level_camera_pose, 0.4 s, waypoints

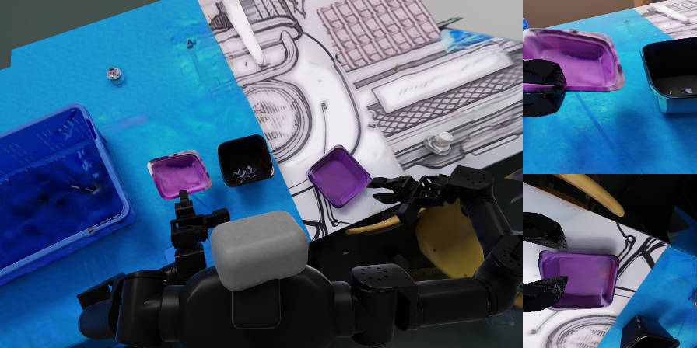R 375 1204 324, -53 82 21, -57 -53 63, 39. L -270 1190 311, -22 70 68, 7 71 -70, 2. Camera 1323, -1 95 31, 100 1 0
R594801331447582521443447563039 L433798328478570568507571430002

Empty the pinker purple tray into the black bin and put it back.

R594801331447582521443447563040 L426811325488582557548555431000
